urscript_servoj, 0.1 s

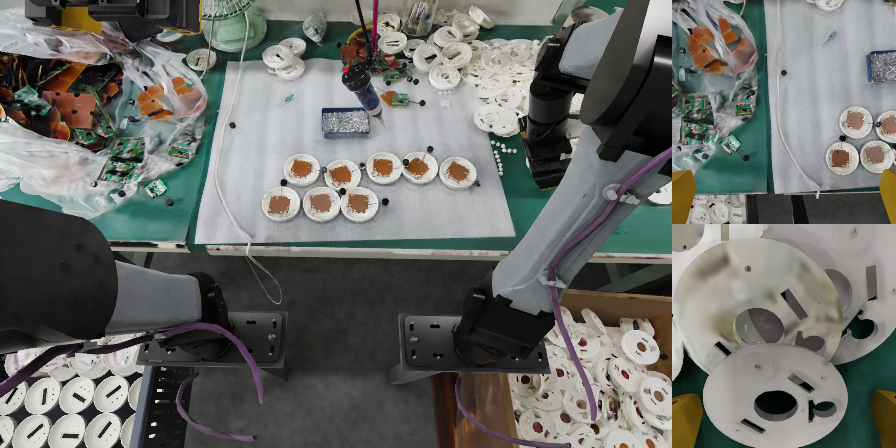R joints -19 114 70 -39 23 69, 329 -371 222, -3 -40 -92, -100 0 3, 83. L joints 12 77 97 -82 7 11, 279 228 523, 48 -2 -88, -2 -100 1, 93. Camera -85 9 768, 45 1 -89, 2 -100 0
servoj([-0.3302, 1.9923, 1.2165, -0.6830, 0.3966, 1.2065]) # right
rq_move(27) # right
servoj([0.2016, 1.3453, 1.6952, -1.4360, 0.1179, 0.1947]) # left
rq_move(0) # left

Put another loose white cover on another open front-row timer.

servoj([-0.3310, 1.9956, 1.2520, -0.7067, 0.3998, 1.2074]) # right
